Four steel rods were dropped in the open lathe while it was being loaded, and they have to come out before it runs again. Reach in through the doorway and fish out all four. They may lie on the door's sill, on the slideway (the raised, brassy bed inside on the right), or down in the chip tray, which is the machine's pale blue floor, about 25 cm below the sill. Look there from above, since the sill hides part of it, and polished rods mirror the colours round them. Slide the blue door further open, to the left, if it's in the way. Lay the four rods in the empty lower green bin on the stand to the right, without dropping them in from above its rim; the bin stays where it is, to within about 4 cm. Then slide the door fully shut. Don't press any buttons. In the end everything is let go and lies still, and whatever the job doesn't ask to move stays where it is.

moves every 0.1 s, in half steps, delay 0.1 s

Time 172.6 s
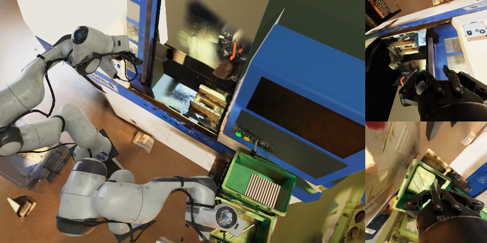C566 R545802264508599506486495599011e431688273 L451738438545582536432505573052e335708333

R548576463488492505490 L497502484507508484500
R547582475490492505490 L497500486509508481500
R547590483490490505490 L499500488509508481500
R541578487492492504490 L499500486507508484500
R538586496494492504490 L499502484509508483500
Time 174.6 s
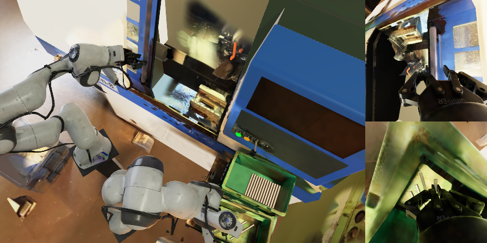C566 R550846260506600502478500598011e472695277 L456744441564565542441507580052e328712336

R526536504 L516510505
R526532504 L512508503
R526526504 L510504501
R526520504500496502514 L508502500500502496460
R526518504500496502509 L506500500500502496460
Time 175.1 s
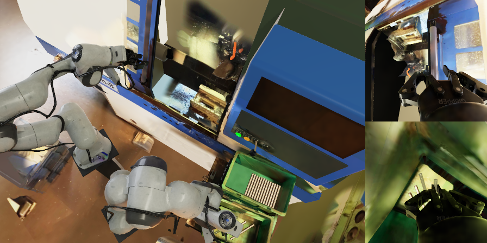C566 R550848260506600501478500598011e475696278 L458745442564565542441507580051e329710338

R526516504500496502509 L506500500500502496460
R524518507 L506502498500502498466
R520518507 L502500496500500498477
R519520509 L502500496500500498477
R519520509 L502500496500500498476
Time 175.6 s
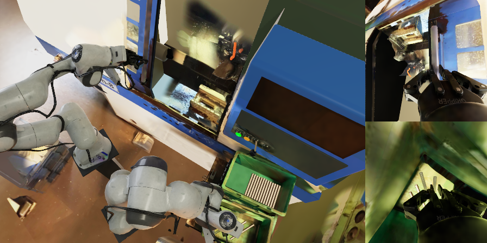C566 R551848260506600502478500598020e475696278 L458745442564564541441507581024e329710338

R519520509 L502500496
R518520507 L502500496
R518520507 L502500496
R516520505 L502500496
R514518505 L502500496
R514514503 L502500496
R512512503 L502500496
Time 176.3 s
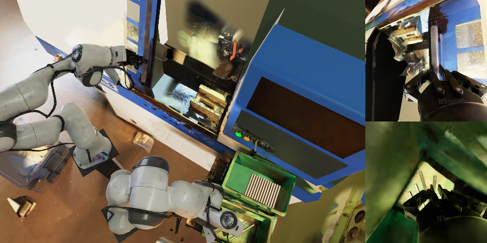C566 R552849261506600502477500597020e476697278 L458745442564564541441507581024e329710338

R510510503 L502500496
R506508504 L502500496
R506506504 L502500496
R506506504 L502500496
R506506504 L502500496
R506506504 L502500496
R506506504 L502500496
R504506502 L502500496
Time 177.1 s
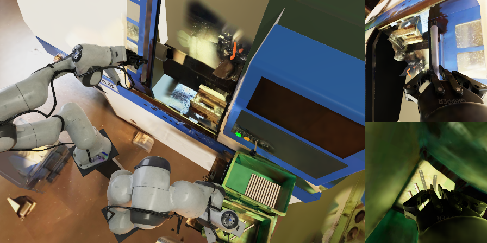C566 R553850261505600501477500597020e478698278 L458745442564564541441507581024e329710338

R502506502 L502500496
R502504500 L502500496
L502500496
L502500496
L502500496
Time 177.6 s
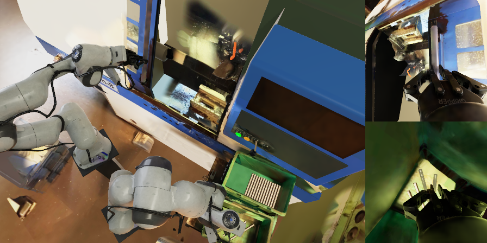C566 R554850261505600502477500597020e478698278 L458745442564564541441507581024e329710338

L502500496
R498478500 L517500487
R498458500 L533500476
R496436500 L558500460
R494414498 L581500445
R488400497 L602500432
R484390499 L614500423
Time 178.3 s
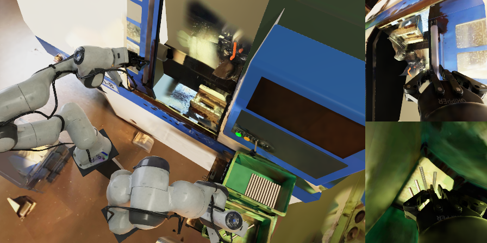C566 R555844261504600503476498597020e474696277 L463745439564564543440507580024e332708338

R482386501 L619500419
R480388501 L617500419
R478390501 L615500421
R478392499 L612500423496504500490
R478394497 L610500425496504500490
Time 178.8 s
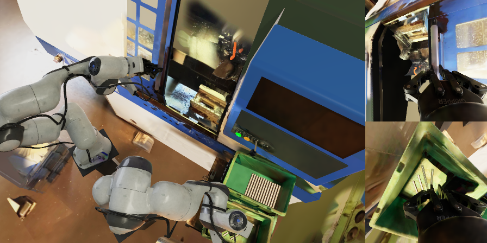C566 R555826261504600504475497597020e460691276 L480745427565563543440507580024e341702339

R480396497496502498500 L608500425
R482400495494504498500 L606500428
R482404493494504498500 L606500428
R482416493494504498540 L606500428
R484426493494504498540 L608500425
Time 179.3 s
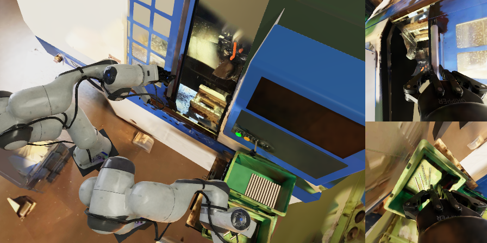C566 R555810262504600504475497597021e449689275 L495745417565563543441507580024e351697339

R483436491494504498540 L608500425
R483448491494504498540 L608500425
R483460491494504500540 L610500423
R485466489492504500528 L610500423
R485476489492504500516 L610500423
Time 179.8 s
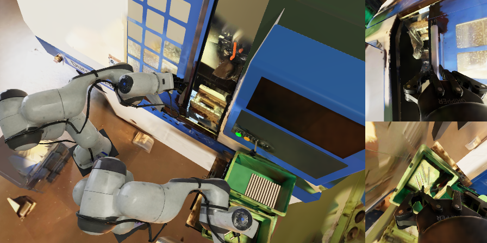C566 R554803262505600505475497597084e443688274 L511745407565563542441507580024e363694338

R487480489492504498500 L610498423
R485484491494504498500 L610498423
R485486491494504498500 L610498423
R485486491494504498500 L608498423
R485486491494504498500 L608498425
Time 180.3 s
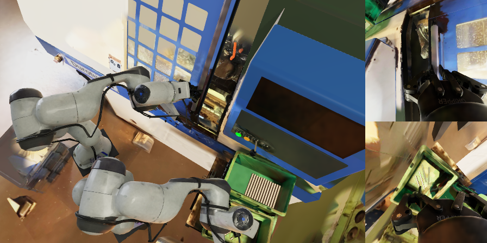C566 R554802262505600505475497597087e443688274 L526746397565563542441507580024e375693338

R485486491494504498500 L606498426
R485486491494504498500 L602498428
R486488493494504498500 L590498436
R486492497 L579498443
R488498501 L561498454
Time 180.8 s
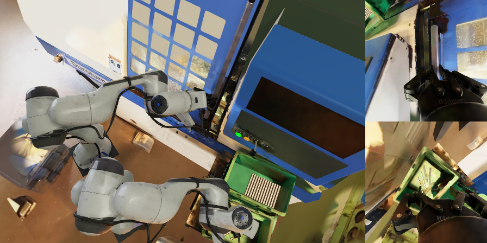C566 R554800261505600502476500597087e441688274 L541746387565563542441508580024e386692339

R490502503 L548498463
R492504500 L536498472
R496504500 L529498476
L525498478
L523498479
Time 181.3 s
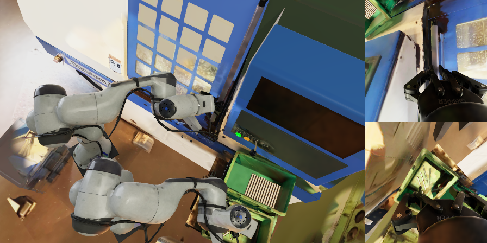C566 R553800261505600502476500597087e440688273 L547746383565563542441508580024e391692341

L523498479
L523498481
L523498481
L521498481
L519498483
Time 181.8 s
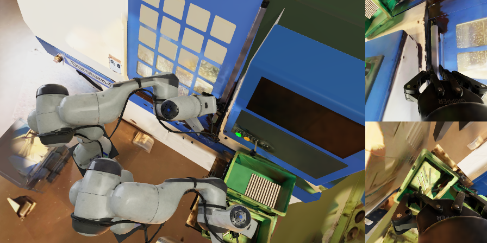C566 R552800261505600501476500597087e440688273 L548746382565563542441508580024e392692341

L515498485
L511498487
L506498492
L506498492498502502528
L505498490498502502528
